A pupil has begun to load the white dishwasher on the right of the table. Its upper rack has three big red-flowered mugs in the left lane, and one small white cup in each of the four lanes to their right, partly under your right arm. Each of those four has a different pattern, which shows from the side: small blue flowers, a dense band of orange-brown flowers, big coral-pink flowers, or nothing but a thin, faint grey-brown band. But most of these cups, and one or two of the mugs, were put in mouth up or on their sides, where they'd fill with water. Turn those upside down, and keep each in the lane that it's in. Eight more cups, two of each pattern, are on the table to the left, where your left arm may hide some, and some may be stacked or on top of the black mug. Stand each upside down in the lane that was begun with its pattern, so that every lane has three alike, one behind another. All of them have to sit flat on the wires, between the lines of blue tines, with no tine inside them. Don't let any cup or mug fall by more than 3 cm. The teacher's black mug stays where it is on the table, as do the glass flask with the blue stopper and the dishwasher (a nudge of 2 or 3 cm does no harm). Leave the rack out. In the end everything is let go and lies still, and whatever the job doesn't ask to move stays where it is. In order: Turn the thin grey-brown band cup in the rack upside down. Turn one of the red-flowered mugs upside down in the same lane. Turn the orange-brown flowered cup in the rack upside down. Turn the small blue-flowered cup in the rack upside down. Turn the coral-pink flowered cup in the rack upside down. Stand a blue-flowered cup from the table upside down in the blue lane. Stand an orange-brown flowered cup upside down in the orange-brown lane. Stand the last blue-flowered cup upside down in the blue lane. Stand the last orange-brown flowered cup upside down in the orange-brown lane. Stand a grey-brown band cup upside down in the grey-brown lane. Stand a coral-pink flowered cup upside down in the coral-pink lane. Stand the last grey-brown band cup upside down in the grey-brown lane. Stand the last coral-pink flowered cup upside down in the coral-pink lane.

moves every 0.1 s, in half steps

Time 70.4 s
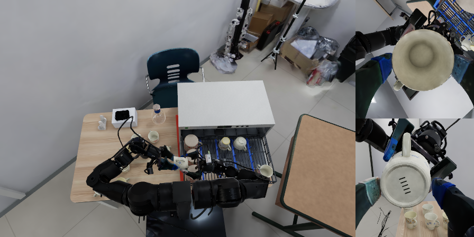C560 R497734324409458497496501600059e583730297 L495735323585544471492565575077e413715300

L485494509502498500523
L473490516502498502505
R515512519501504486490e515472515 L448482529502494504500
R530526538504508470490e525454516 L434474536502494502500
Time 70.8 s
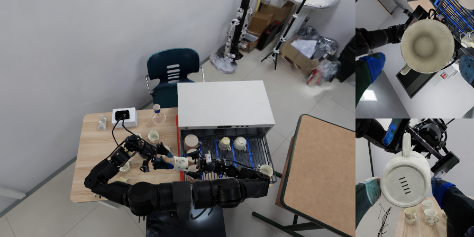C560 R499736326407464498497501600059e585727297 L489732325586543471493565575090e412713298

R540532559505514450490 L438474530502494502500
R542530567504520440490 L449478519502498502500
R549530577500526436490 L472486506500502502500
R551530583496532434490 L486494501500502502500
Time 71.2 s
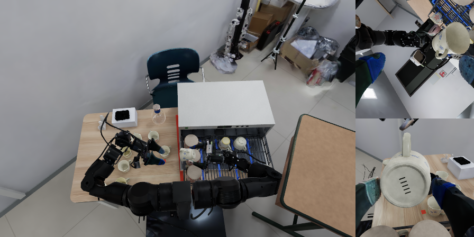C560 R508745341401509514514500599059e591715297 L481728328585543471492565575090e411711296

R559532588492536433490 L496500498
R560528590490538437490
R567530588486540439490
R569528582482540443490
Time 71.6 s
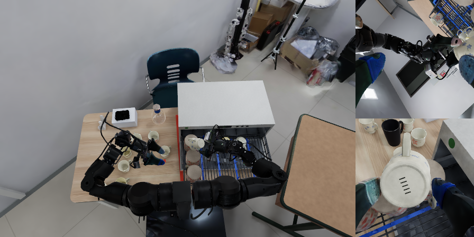C560 R522754358424555535540498591059e592710298 L481728327585543471493565575090e411711296

R570530571473540446490
R568532564467540448490
R561538546465536454490
R550542531464532462490
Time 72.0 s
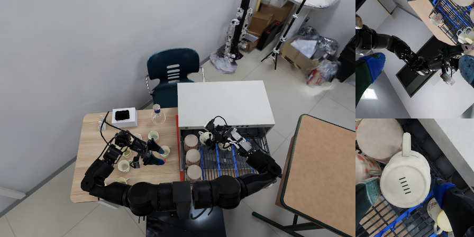C560 R536763369460585534563499578059e588713306 L481728328585543471493565575090e411711296

R538546504470522470490
R531546490475514476490
R519526491487506487490
R506508500
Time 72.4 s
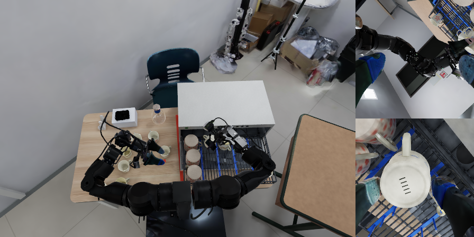C560 R541770367475594523569501572059e585716311 L481728328585543471493565575090e411711296

R500496504
R500496504
R500496504
R500496504
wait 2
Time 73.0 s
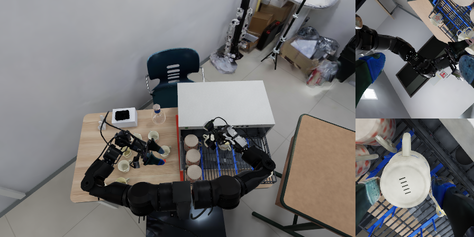C560 R541770367475594523569501572059e585716311 L481728328585543471493565575090e411711296

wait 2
R504514500502494500490
R510526501502490502490
R506542496500490502490
R503552490496494500490
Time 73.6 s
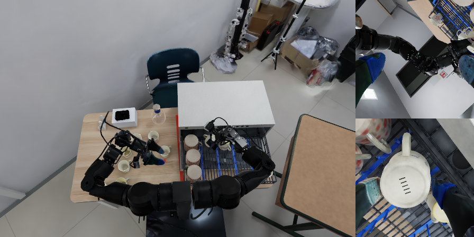C560 R542774369473593525566499575059e585717311 L481728328585543471493565575090e411711296

R497554490
R497554492
R501552492
R499548492
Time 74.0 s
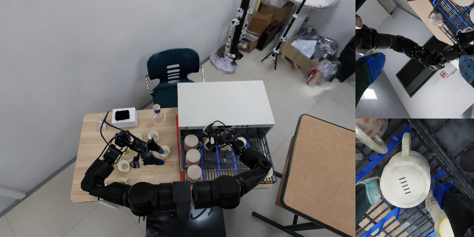C560 R542783369473593524565499576059e583720311 L481728328585543471493565575090e411711296

R498538494500498502490
R498530494
R500520494
R498516496
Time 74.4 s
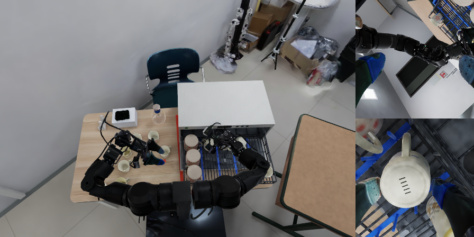C560 R542788369472593525565499576059e582721311 L481728328585543471493565575090e411711296

R496510496
R498508494
R499506492
R499506492
R499506492
R501506492
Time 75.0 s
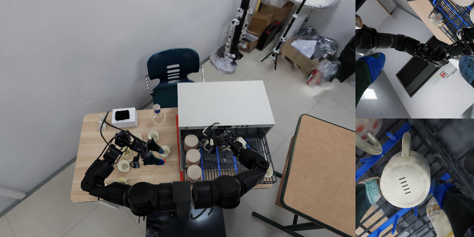C560 R542788369472593524565500576059e582722312 L481728328585543471493565575090e411711296

R500504494
hold
hold
hold
R500500500500500500519
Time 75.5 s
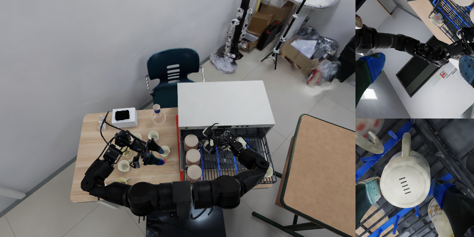C560 R542789369472593524565500576060e582722311 L481728328585543471493565575090e411711296

R500500500500500500519
R504484498502500500516
R508470495
R514452493
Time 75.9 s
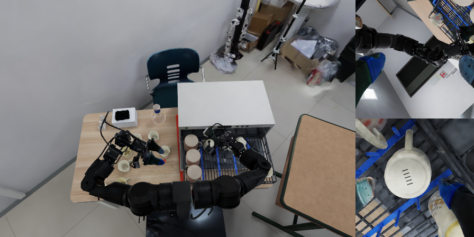C560 R543786367472593524564500577076e584720309 L481728328585543471493565575090e411711296

R516440493504500500500
R531412482509504489500
R546394465509508477500
R578416447502518466500
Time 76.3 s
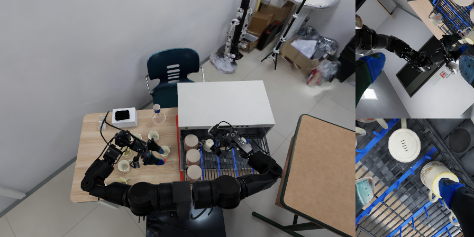C560 R551769362484594528567490573076e590711302 L481728328585543471493565575090e411711296

R608448435495526460500
R633482426485532459500
R637496426480532465500
R639504427478530475500
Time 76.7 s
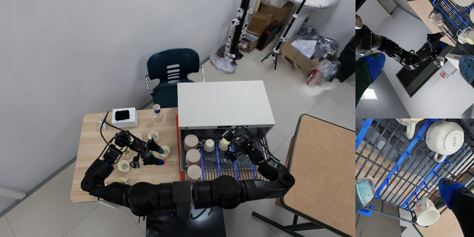C560 R577765348513597519576477560076e594701291 L481728328585543471493565575090e411711296

R641508427475530480500
R643506429477532489500
R639504433476532494500
R624506440476534504500
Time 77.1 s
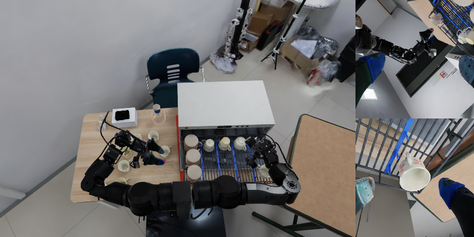C560 R604766335521598499586482548076e594696285 L481728328585543471493565575090e411711296

R602512446477536517500
R555522461481524519500
R516530475485512519500
R493524490491504513500
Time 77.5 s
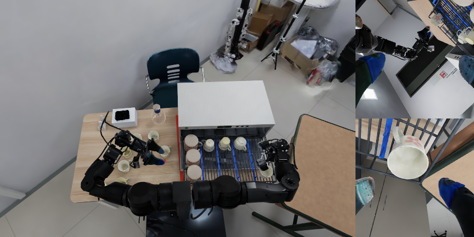C560 R613770328507599486592498538076e594697287 L481728328585543471493565575090e411711296

R501510492
R502500496
hold
hold
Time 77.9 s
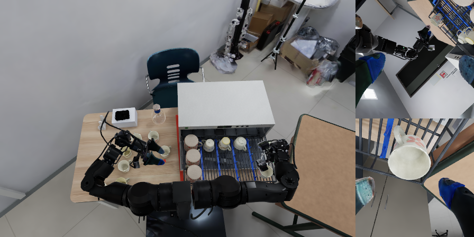C560 R613771328507599485593499538076e594698287 L481728328585543471493565575090e411711296

hold
hold
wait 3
R502522492498500500500
R503542486496500500500
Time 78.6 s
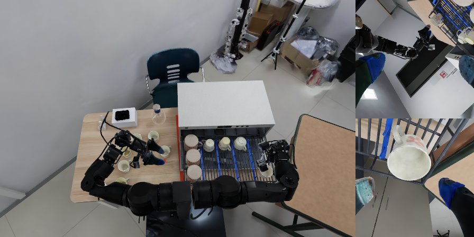C560 R613773327506599484593500537076e594699288 L481728328585543471493565575090e411711296

R505554484
R505554488
R507548490
R506544492
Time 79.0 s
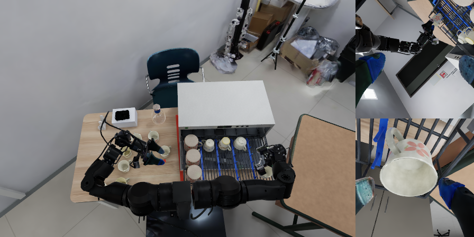C560 R614783325506598483593501537076e594702291 L481728328585543471493565575090e411711296

R504530498
R502522500502500500500
R504510502
R504504498
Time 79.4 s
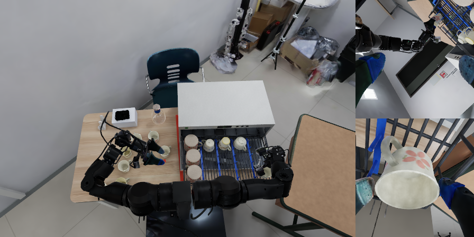C560 R613787325505599484593501537076e594704292 L481728328585543471493565575090e411711296

R504502498
R504500498
R506500498
R504500498
R504500498
R504500498
R504500498
R504500498
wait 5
R502500498498500498460
R502500498498500498460
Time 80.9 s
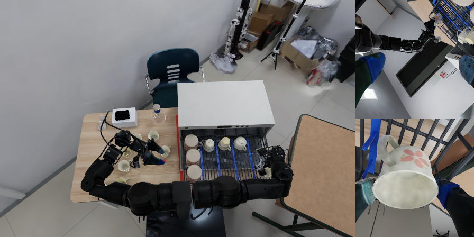C560 R615787325507598484593499537066e594704292 L481728328585543471493565575091e411711296

R494500502500500502460
R494500502500500502460
R494500502500500502460
R496482504502498502490 L513486513508504501500
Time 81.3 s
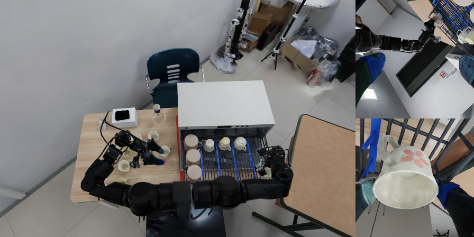C560 R614787325507598483593499537066e594703292 L481728328585544471493565576091e412711298

R496464508 L528472528516506503500
R499440510506498502490 L543450549528510508500
R495428518510496503490 L548436559535512512500
R454440523518478505490 L558430566543514515500
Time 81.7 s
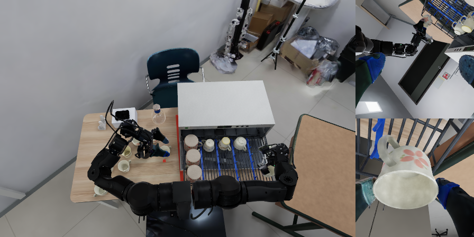C560 R614776325508599486592499540066e594698287 L487720338580555476492550586091e417709309

R410456528525458510490 L562434564549514521500
R373468544539444512490 L559462544543514521500e546436565
R364468556549442511490 L555488525535514520500e534440540
R368466554552442509490e488450475 L535512512521506515500
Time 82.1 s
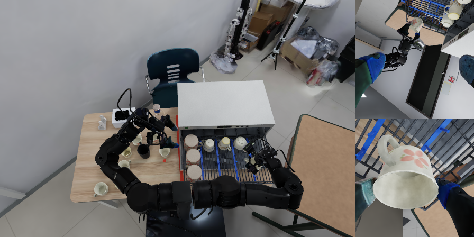C560 R592769334502599516572488568066e593689280 L497715347569571486493526596091e425701321

R374464552554442507490e489458483 L530518506513504509500
R385462541550440505490 L518514501506502502500
R385462539550440505490 L510506501502500500500e500486500
R389456539550440507490 L504502502e496484496
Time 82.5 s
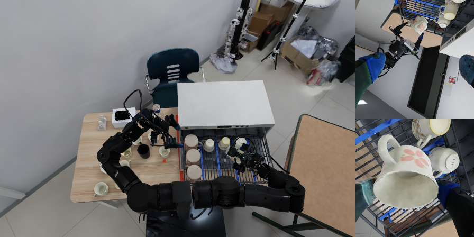C560 R570762343486587547541461583066e592684277 L500718348567573489492522597091e426699322

R389448539550440507490
R396446534550438507490e499492510 L500496500
R396444528550436507490e501498516
R399448518546434505490
